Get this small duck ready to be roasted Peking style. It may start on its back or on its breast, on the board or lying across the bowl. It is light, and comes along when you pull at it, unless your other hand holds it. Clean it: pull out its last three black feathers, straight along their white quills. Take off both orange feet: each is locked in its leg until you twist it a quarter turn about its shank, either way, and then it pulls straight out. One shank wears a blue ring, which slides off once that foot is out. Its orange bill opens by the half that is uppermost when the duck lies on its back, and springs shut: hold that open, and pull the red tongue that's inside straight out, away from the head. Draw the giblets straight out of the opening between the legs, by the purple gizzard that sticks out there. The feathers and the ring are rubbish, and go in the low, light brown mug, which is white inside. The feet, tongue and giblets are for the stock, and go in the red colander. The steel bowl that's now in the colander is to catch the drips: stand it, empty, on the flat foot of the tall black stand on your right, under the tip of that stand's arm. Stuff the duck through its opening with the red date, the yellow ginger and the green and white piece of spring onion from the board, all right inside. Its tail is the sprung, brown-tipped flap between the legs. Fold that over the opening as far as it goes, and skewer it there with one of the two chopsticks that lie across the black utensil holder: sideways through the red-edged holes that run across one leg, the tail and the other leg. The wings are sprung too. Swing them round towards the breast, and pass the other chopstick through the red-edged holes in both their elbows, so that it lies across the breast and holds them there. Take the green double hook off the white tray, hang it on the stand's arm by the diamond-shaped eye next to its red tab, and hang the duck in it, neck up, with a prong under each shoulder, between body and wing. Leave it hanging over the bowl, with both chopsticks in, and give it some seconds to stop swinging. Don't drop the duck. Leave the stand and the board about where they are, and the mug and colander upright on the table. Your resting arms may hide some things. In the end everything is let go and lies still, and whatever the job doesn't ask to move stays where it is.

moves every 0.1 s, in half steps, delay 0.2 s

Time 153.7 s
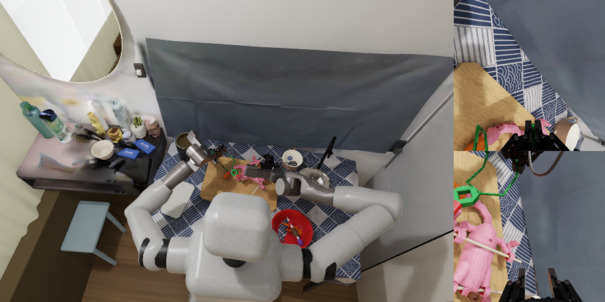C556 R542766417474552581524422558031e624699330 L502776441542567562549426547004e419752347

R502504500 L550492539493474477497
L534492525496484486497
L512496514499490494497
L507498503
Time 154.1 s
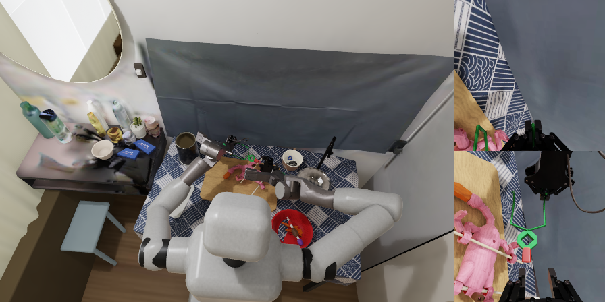C556 R541767416473552581523422558031e624700329 L513774450540562567525422558004e434756350

hold
hold
hold
hold
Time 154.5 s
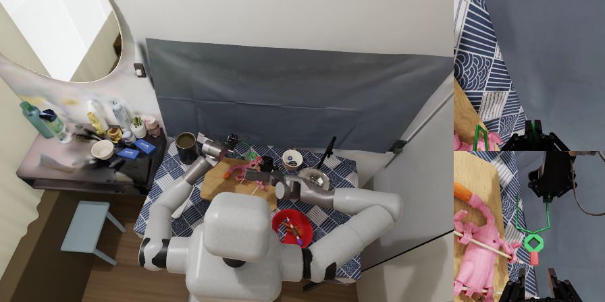C556 R542767416473552581523422558031e624700330 L514774450540562568523422558004e436756351

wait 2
R498508512
R495518523501500504500
R493526533
R492530540498498502500
R491522534
R493516523
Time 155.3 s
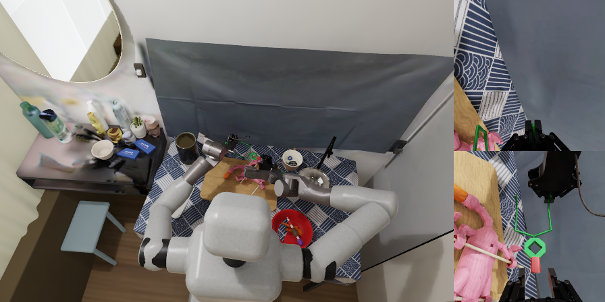C556 R540772422471552580524423559031e622701333 L514774450540562568523422558004e436756351

R494508511
R496502503
R500498500500502502468
R500498500500502502468
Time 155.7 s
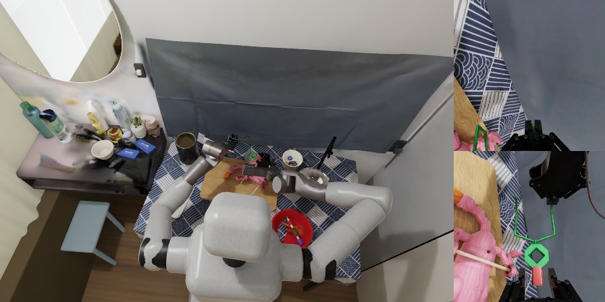C556 R539774425471552580524423559031e619702336 L514774450540562568523422558004e436756351

R500500500500500500481
R498498500500500500487
R498498500500500500487
R498498500500500502487
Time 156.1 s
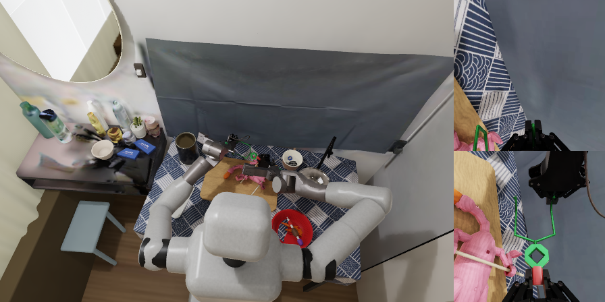C556 R539774425471552580524423559014e619702336 L514774450540562568523422558004e436756351

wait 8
L500500500500502500523
L500500500500502500523
L498500502500500500517
R502504498 L496500503
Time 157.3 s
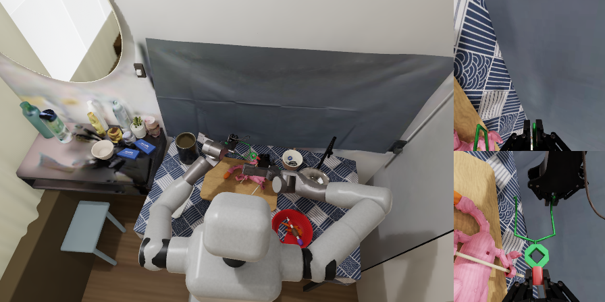C556 R539773425471551581525423558014e620703336 L514774450541562567523422558022e436756351

R502504498 L496500503
R502502498 L496498503
L496498503
L496500503
R502504498 L496500503
R502504498 L486484486
L477468469
L473462466
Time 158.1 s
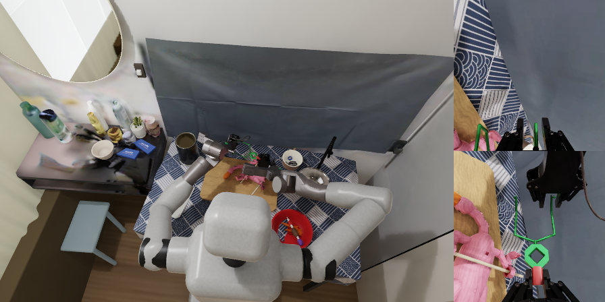C556 R539773425471551581525423558014e620703336 L513773449541562567523422558025e435756350

L475466467
R518488497498494488490 L454484501499496506500
R534474495497486480490 L432498532498492512500
R563442499499478468490 L448500532499492510500
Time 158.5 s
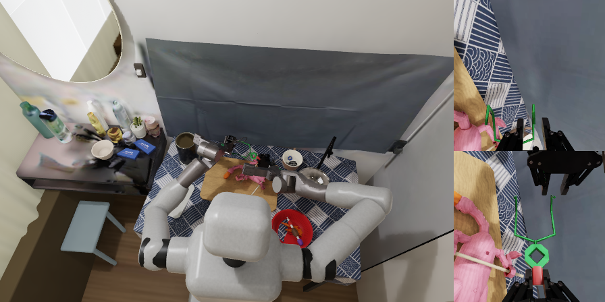C556 R540774424471554579521423560014e621700334 L508767443540563567524423559025e430755349

R584426496500470456490 L480498513
R596412496501468451490e540458413
R598410494501470451490e538484416
R597414484499474454490 Le491488505
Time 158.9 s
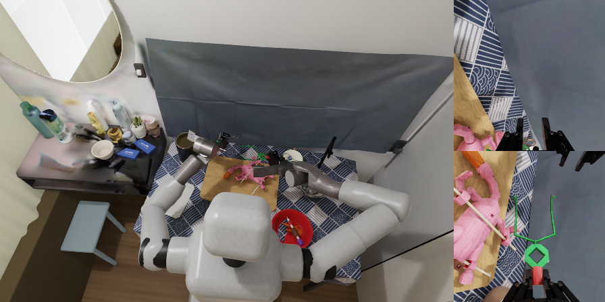C556 R554764421472565570483424563014e626691323 L502767447535565568525424560025e428753351

R594414480499472452490 Le489488506
R595420470497474450490 L495498505
R598424464497476450490e521526447 L496498503
R594426454497476448490e521538450
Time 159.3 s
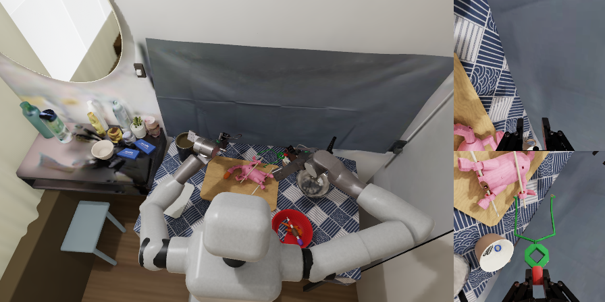C556 R573750415483576562445440558014e631689309 L502767447535565568526424560025e427752351

R590432451497478450490
R580438452497478454490
R575438457498480458490
R552454470500486470490
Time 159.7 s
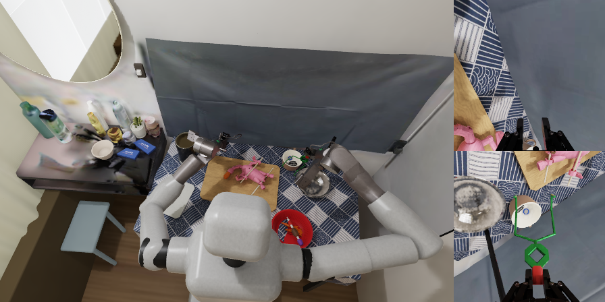C556 R592738404502582557418469548014e634693300 L502767447534565568526424560025e427752351

R532466483501492482490
R515484492501496492490
R504490499
R498494502
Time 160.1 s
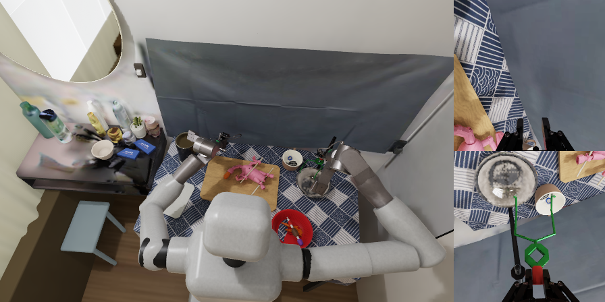C556 R600732399511582556411484542014e635695297 L502767447534565568525424560025e427752351

R498494502
R500494502
R500496502
R500496500
R500496500
R500494502
R500494502
R500494502
R500496502
R500496502
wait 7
R506500499
R512500500
R516500500
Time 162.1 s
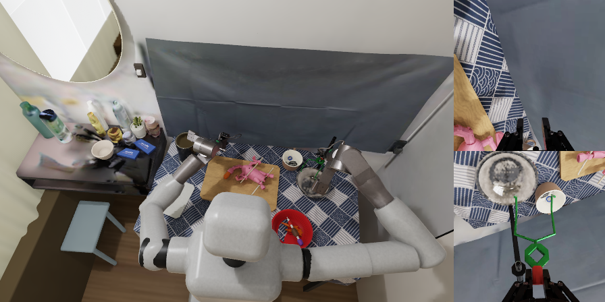C556 R600732399511582557411483542014e635695296 L502767447534565568525424560025e427752351

R516502500500502500490
R516502500
R512502500
R512504500
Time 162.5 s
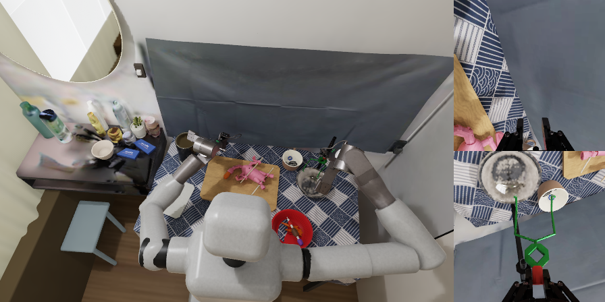C556 R602731400512581557411483542014e635696295 L502767447534565568525424560025e427752351

R514504500498502500490
R516504498
R516506498
R516506500
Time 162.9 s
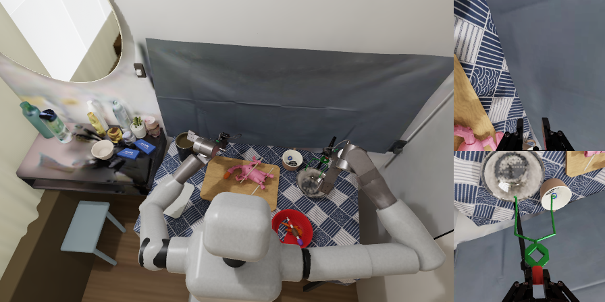C556 R605731400512582557411484543014e635697295 L502767447534565568525424560025e427752351

R512504498500502500490
R508504503
R507504509
R508506513
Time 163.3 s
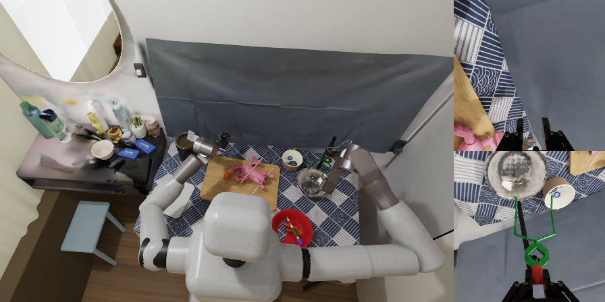C556 R607731400512581557411483543014e635698295 L502767447534565568525424560025e427752351

R508508511
R507508507
R507506509
R508506511
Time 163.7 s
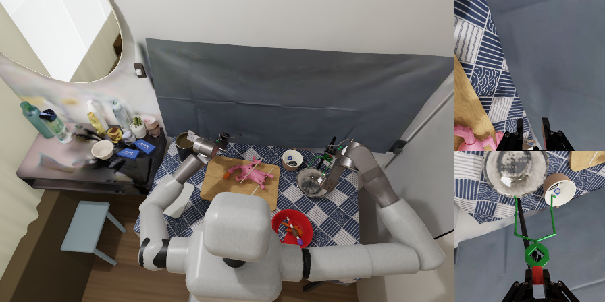C556 R609731403512581557411483543014e635696296 L502767447534565568525424560025e427752351

R508504513
R508504513
R505504509
R503508506
